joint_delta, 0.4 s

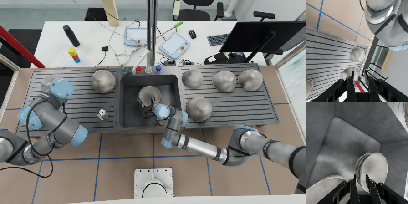R joints 30 -43 88 -77 88 -37, 551 -8 141, 44 13 -89, 85 25 46, 35. L joints -64 -123 -134 -21 -93 136, 462 542 454, 11 65 -76, -29 75 60, 35. Camera 164 29 1186, 37 -3 -93, -3 -100 2

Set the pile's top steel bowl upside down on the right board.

R502503476525505501465 L500500500500500500501
